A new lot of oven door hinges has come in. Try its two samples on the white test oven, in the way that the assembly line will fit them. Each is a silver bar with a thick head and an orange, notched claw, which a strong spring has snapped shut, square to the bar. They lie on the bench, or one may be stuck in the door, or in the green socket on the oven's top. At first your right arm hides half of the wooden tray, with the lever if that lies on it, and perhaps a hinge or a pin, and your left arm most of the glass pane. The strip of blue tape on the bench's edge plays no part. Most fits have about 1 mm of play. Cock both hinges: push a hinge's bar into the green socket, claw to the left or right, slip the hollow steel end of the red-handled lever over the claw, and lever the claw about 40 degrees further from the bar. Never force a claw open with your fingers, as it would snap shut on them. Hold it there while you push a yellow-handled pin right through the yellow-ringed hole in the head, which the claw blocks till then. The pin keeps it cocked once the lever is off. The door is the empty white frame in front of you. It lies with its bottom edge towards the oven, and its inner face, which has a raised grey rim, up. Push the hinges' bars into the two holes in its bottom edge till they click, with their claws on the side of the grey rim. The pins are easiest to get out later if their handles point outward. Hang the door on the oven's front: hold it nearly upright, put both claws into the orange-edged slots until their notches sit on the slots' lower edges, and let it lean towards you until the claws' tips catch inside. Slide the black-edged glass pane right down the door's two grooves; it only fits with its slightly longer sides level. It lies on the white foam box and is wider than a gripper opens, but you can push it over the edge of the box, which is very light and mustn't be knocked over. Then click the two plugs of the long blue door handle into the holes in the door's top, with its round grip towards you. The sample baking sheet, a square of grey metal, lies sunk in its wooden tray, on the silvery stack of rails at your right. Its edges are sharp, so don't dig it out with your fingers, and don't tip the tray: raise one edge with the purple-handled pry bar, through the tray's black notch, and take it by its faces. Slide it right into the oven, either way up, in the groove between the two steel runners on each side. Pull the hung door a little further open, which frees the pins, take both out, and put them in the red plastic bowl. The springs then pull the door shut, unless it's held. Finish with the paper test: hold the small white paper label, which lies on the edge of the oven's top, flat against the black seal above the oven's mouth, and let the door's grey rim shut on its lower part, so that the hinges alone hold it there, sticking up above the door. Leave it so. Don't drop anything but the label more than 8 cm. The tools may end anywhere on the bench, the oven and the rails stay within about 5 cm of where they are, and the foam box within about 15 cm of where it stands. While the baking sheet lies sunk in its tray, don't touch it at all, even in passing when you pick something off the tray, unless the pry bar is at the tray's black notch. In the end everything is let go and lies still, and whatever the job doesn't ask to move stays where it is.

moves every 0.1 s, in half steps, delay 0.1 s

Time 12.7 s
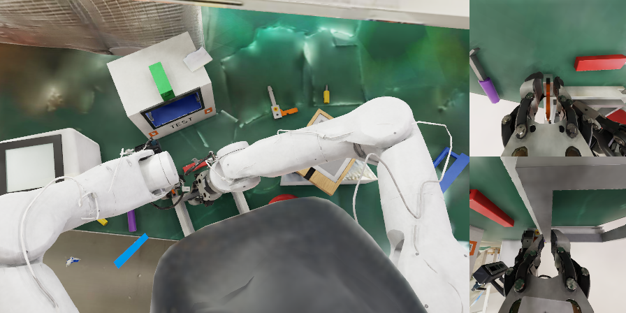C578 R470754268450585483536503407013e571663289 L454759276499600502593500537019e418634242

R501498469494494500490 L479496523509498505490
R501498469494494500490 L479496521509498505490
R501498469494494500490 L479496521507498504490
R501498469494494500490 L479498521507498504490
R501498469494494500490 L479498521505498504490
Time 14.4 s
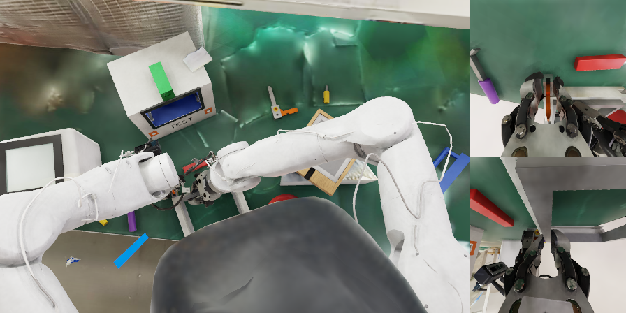C578 R470754268450585483536503407013e571663289 L454759276500600504593499537019e418633242

R501498469494494500490 L479496521505498504490
R501498469494494500490 L480496523
R502498467494494500490 L482496524503498503490
R502498467494494500490 L484496525501500502490
R502498467494494500490 L484496525501500502490
R502498467496494501490 L486496525501498502490
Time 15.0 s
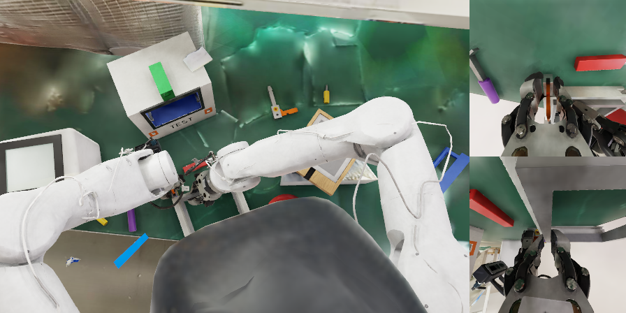C578 R470754268450585483536502407013e571663289 L454759276500600501593499537019e418633242

R502498467496494501490 L488496526
R502498465494494500490 L488496528501498502490
R502498465494494500490 L490496526
R502498465494494500490 L489496528
R502498465494494500490 L488494526506498502490
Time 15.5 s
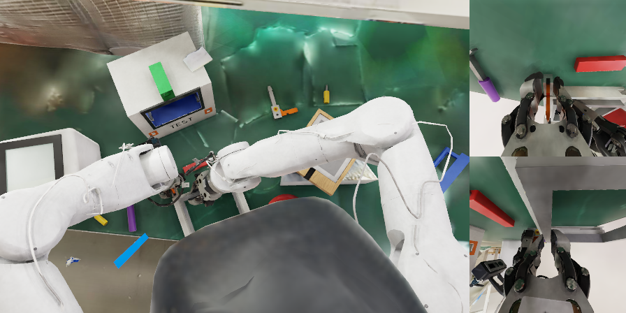C578 R470754268450585484535503406013e571663289 L455760276501600497593501537019e420634243

R500498465494494500490 L488494526506498502490
R500498465494494500490 L488494526508500502490
R500498465494494500490 L488494526508500502490
R500498465494494500490 L488494526508500502490
R500498465494494500490 L488494526508498502490
R500498465494494500490 L488494526508498502490
R500498465494494500490 L488494526508498502490
R500498465494494500490 L488494526508498502490
R500498465494494500490 L488494526508498502490
R500498465494494500490 L488494526508498502490
R500498465494494500490 L488494526508498502490
R501498463494494500490 L486494525508498502490
R501498463494492500490 L486494525510498503490
R501498463494492500490 L486494527510498503490
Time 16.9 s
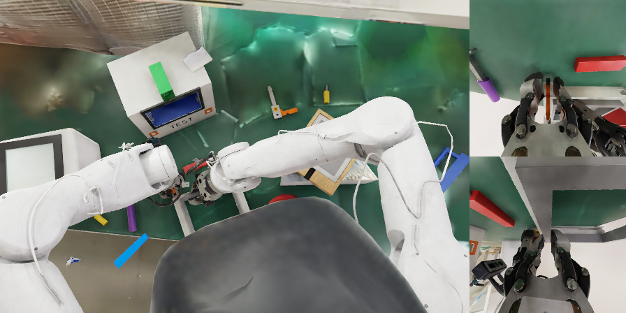C578 R470754268450585484535503406013e572663289 L455760276501600497593500537019e420634243

R501498463494492500490 L484496526510500503490
R501498463494494500490 L484496526511500505490
R501498461494494500490 L484496526511498505490
R501498461494492500490 L482496526511498503490
R501498461494492500490 L482496526510498503490
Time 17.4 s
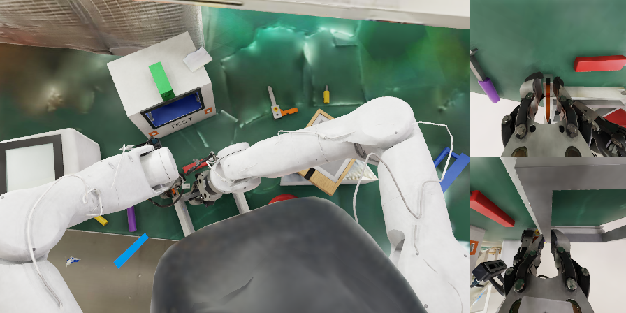C578 R470754268450585484535503406013e572663289 L455759276501600499593500537019e420633243

R501498461494492500490 L482496526509498505490
R501498461494492500490 L482496526509498505490
R501498461494492500490 L482496526509498505490
R501498461494492500490 L482496526507498504490
R501498461494492500490 L482496526507498504490
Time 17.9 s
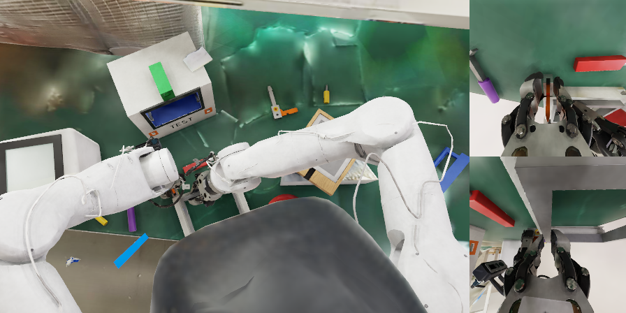C578 R470754268450585484535503406013e572663289 L455759276500600499593500537019e419633243

R501498461494492500490 L482496526507498504490
R501498461494492500490 L482496526507498504490
R501498461494492500490 L482496526507498504490
R501498461494492500490 L482496526507498504490
R501498461494492500490 L482496526507498504490
R501498461494492500490 L482496526508498502490
R501498461494492500490 L482496526508498502490
R501498461494492500490 L482496526507498504490
R501498461494492500490 L482496526507498504490
R501498461494492500490 L482496526507498504490
R501498461494492500490 L480496525509498505490
R502498459494492500490 L480496525509498505490
R502498459492492500490 L478496525511498505490
R502498459492492500490 L478496525511498505490
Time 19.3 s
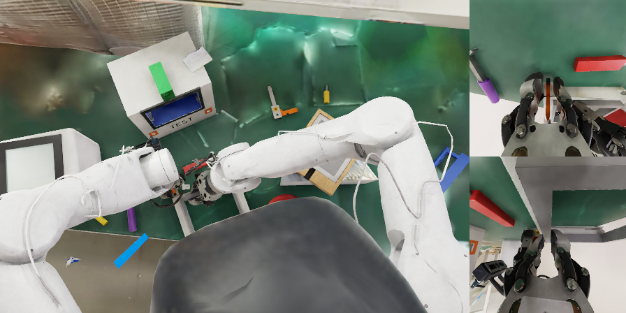C578 R470754268450585485535503406013e572663289 L455759276500600500593500537019e419633243

R502498459492492500490 L478496525509498505490
R503498457494492500490 L476496524509498505490
R503498457494492500490 L474496524511498505490
R503498457492492500490 L474496524511498505490
R504500457492492500490 L474496525508498507490
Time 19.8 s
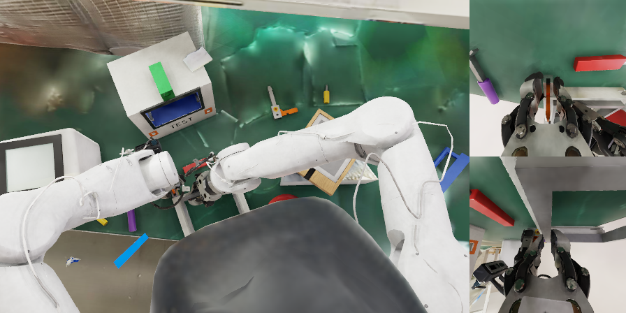C578 R470754268450585485535504406013e572663289 L455759276500600502593499537019e418633242

R504500459492492500490 L474496525508498507490
R504500459492492500490 L474496525508498507490
R504500459492492500490 L474496525507498506490
R504500459492492500490 L474496525507498506490
R504500459492492500490 L475496526507498506490
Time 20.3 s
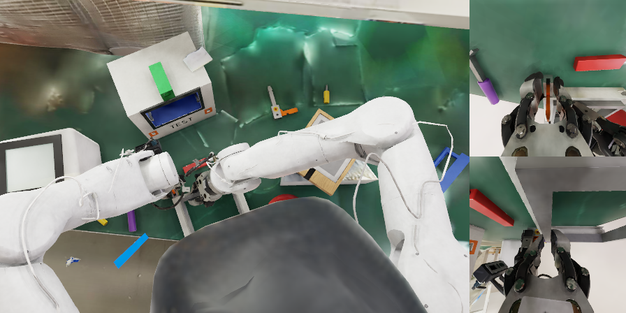C578 R470753268450585484535503406013e572663289 L455759276500600503593499537019e418633242

R504500459494492500490 L475496526508498507490
R504500459494492500490 L475496526509498505490
R504500459492494500490 L474496525509498505490
R504500459492494500490 L474496525507498504490
R504500459492494500490 L475496526507498506490
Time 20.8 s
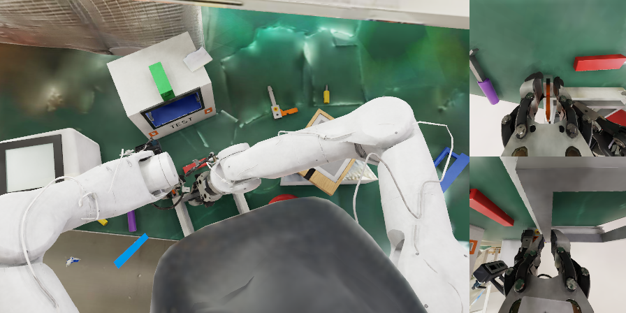C578 R470753268450585484535503406013e572663289 L455759276500600503593499537019e418633242

R504500459492492500490 L474496525507498506490
R504500459492492500490 L474496525508498507490
R504500459492492500490 L474496525508498507490
R504500459492492500490 L474496525508498507490
R504500459492492500490 L474496525507498506490
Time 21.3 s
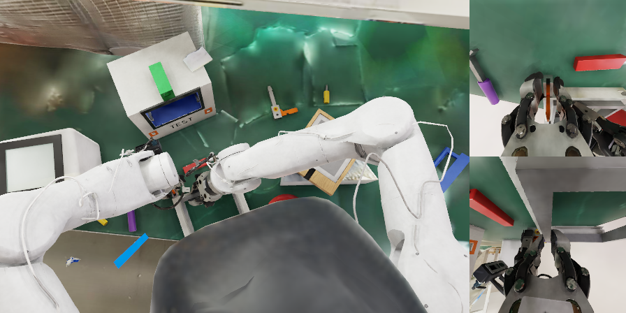C578 R470753268450585484535503406013e572663289 L455759276500600503593499537019e418633242

R504500459494492500490 L474496525507498506490
R505500456492492500490 L478494531511498505490
R506502452492490500490 L481492534513500506490
R506502445490490499490 L478490539515500507490
R508502440490488499490 L475490543513500506490
R506502437488488498490 L475490541513498506490
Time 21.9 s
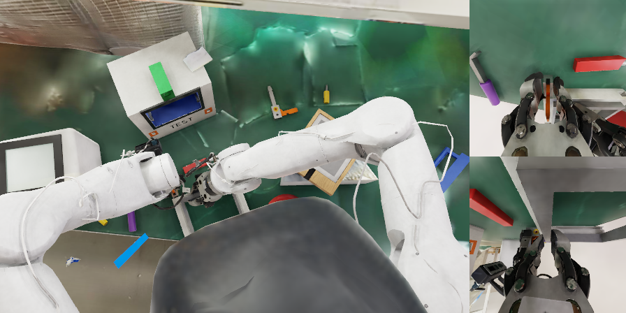C578 R471754265450585482537502407013e572663289 L453759278498600507593500536019e418633242

R502502467494494498490 L492494519
R501502484 L501496511
R501500484 L501496511
R501500496500502500490 L503498509497500497490
R500500508504504501490 L503500509495502496490
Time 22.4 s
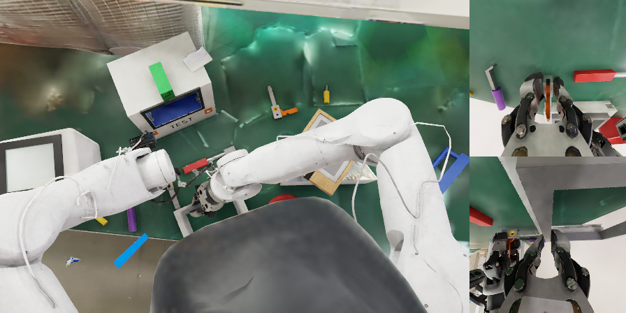C578 R472754259452585478540499408013e571664289 L450758282496600509593500537019e418633242

R500500515504506501490 L503502511497502497490
R500500513 L502500507
R500500515502504501490 L501502502496500499490
R499498516504504501490 L501502504
R498498520504504501490 L500502506496500499490
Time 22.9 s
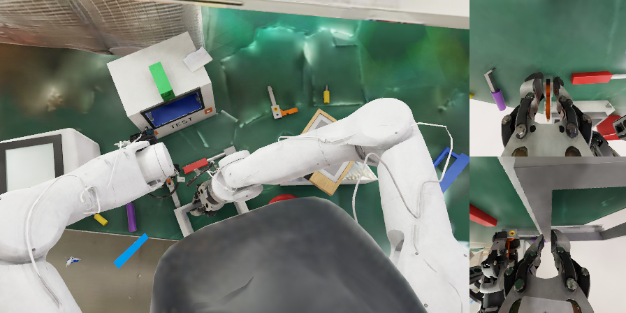C578 R472754261451585481537501407013e572664289 L451759284498600507593499536019e420633243

R498498520504504501490 L501502504
R497498518504504501490 L501502502496500499490
R498498514
R498498512
R499498510
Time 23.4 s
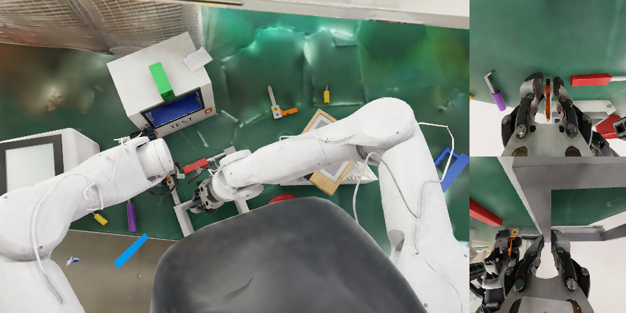C578 R472753263450585482536502407013e572663289 L451759285499600505593500536019e421634244

R499500510
R497500510
R498500508
R498500508
R498500506
R499500504
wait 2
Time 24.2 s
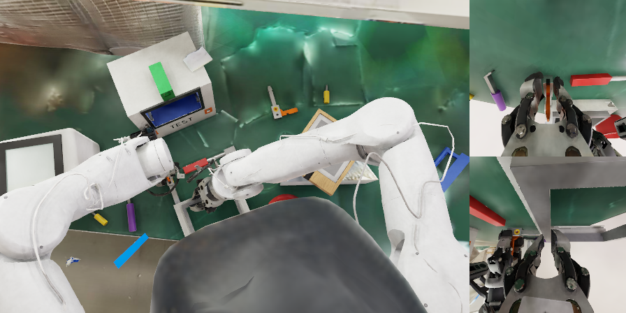C578 R471753264450585483535503407013e573663289 L451759285499600504593500536019e421634244

hold
R504500487
R510502474
R512502468496500499516
R511504464494498498516
R507502477496498499517 L499484498
R507504485496498499507 L499468496
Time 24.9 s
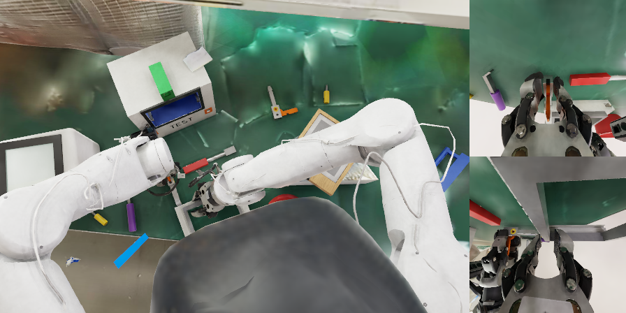C578 R472753261449585484534503406027e574663289 L451759285499600504593499536019e421633244

R519484493 L499450496506508500490
R530462497 L499440498513516498490
R541458517501492498500 L499452498515522498490
R545462532501486496500 L497470495515522498490
R546470541503488497500e548476500 L498480493513520498490e471486477
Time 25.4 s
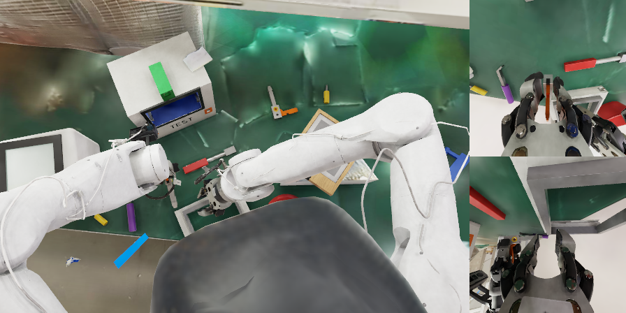C578 R479746265451585482539503408031e580659290 L452747284502599514597495522019e416623240

R545482545503488497500e545482497 L495482494515518500490e471488477
R547492545503484497500 L499482498515518500490
R546494556506484495500 L501482496513520500490
R533498537503490497500 L497488497509512498490
R533500535503490497500 L497488497511512499490
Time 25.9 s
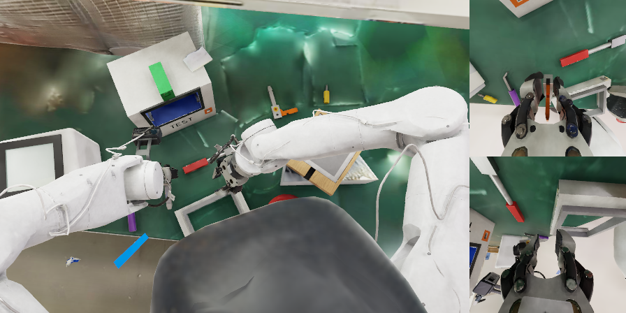C578 R489743278455587481549506413031e589652290 L453743284506597525600492505019e412619236

R545500539503484497500 L496486499514516502490
R550500555506484495500 L498484499514518502490
R534500533503490497500 L498490499508512500490
R534502531505488497500e519500493 L496490499510512501490
R545504537505482497500e523500492 L498486501515516500490
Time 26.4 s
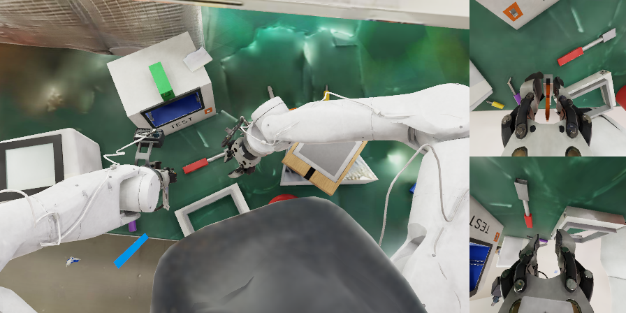C578 R498742288460589480560509421031e593649289 L453739284509593535599494490019e410616234

R551506551505484497500 L498484499515518500490e482494482
R536504532503490497500 L496490501510512501490
R536506532505490497500 L498490501510510501490
R545508537505482497500 L501486504515516500490
R556510550506482495500 L499484504516518501490
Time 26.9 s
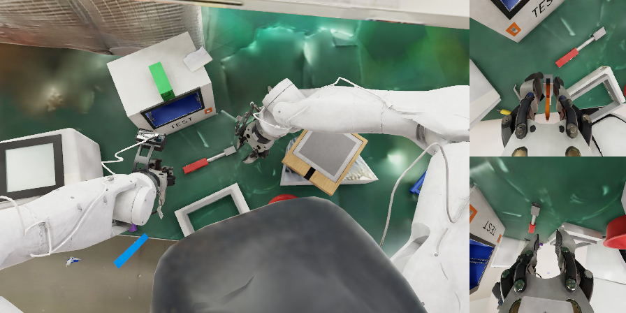C578 R507743298463591480569513429031e596648288 L454736285514589543597496477019e408615231

R536508532503488497500e494476507 L496490501510510501490
R537508530502488494500e486472511 L498490499508512500490
R547510537502480492500 L501486504514516502490
R553510552504480493500 L498484506516518503490
R537510530502486494500 L498490501510512501490
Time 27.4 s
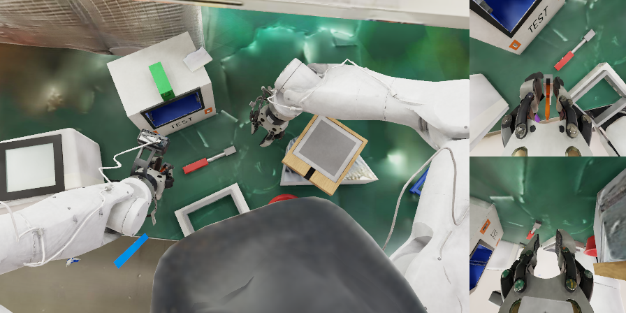C578 R519744312470593480581514443031e594643290 L455732287521583552592501461019e407612229

R537508530500486494500e471474512 L497490503510510501490e489500488
R546510535498480491500e460470515 L500486506515516500490
R559510553502478488500 L502484507516516501490
R540508533500486492500 L499490502510510501490
R542510527500488492500 L499488504510512501490
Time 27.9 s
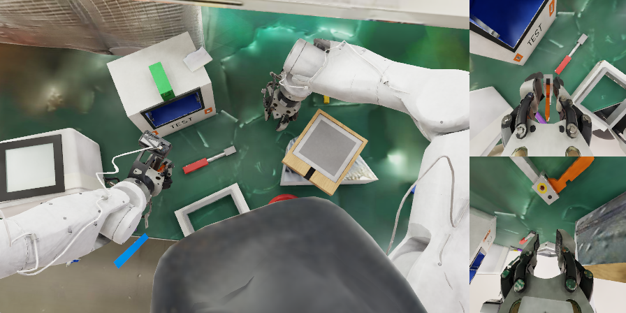C578 R528746321477594477588511455031e588639292 L455729288527578557587506451019e405612228

R552512530500482492500 L500484506515516500490
R563512542503480490500 L500482508516516501490
R543508525500488494500 L499490504510510501490
R546508522500490494500 L501490504510512501490
R558512524502484492500 L503484505514516502490
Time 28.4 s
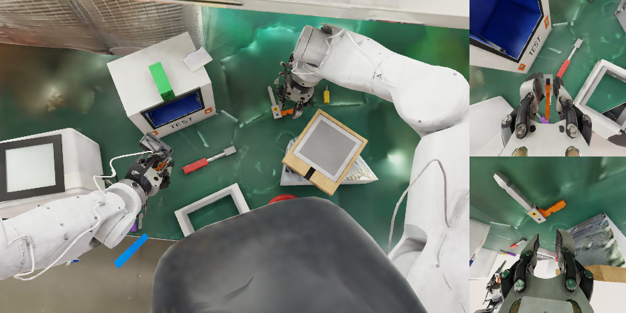C578 R539747330485596476594507468031e583639293 L457726290534571561580512442019e405610227

R570516530503484490500 L502482509516518503490
R545512516502490494500 L500488506510512501490e490502491
R548512512502492494500 L501490504510510501490e490504491
R560512516504488495500 L503484505515514500490
R577514523504488493500 L502482507516518501490
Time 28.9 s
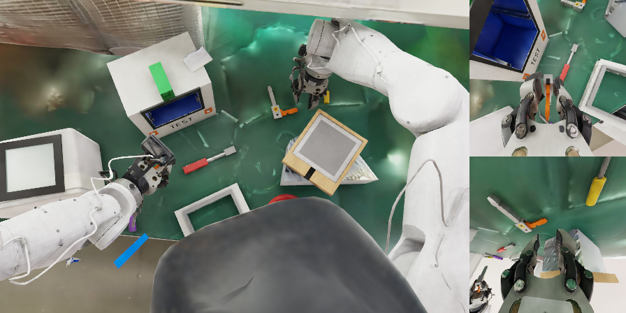C578 R552749337491597479598504481031e582640293 L458721291542564564571520433019e404610226

R552512509501494496500 L498488506510510501490
R552512509504494495500 L498488506512510502490
R563514513504490495500 L505482506516516503490
R576514517506490493500 L503482505516518503490
R554512508504494495500e523514494 L501488504512512502490
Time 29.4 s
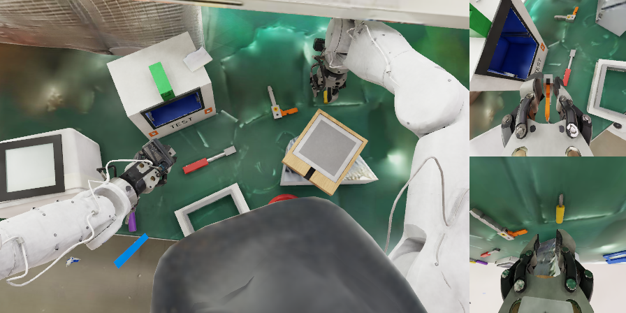C578 R568751343497599484600501492031e585642292 L460717292552556565560531426019e404610226

R523508499e514512496 L503484503516514503490
R498506493 L511474503524524505490
R500506492 L511472503525528506490
R500506492 L509472505527526506490e495506496
R500506492 L510474503527524506490e493510496
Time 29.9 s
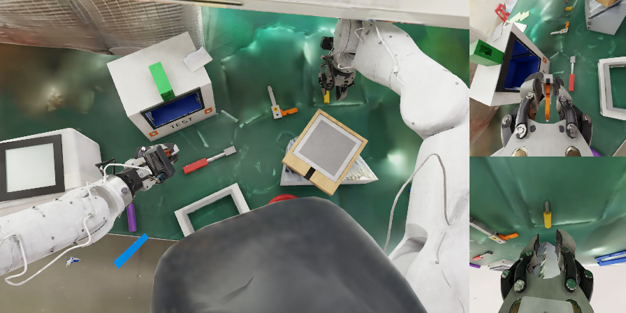C578 R571751344498599485600500493031e587643292 L463711293562547563545546423019e405609226

R500506492 L510474503528524504490
R500504494 L512478502530524505490
L510482501530522505490
L511484497530522505490
L509484498532522505490
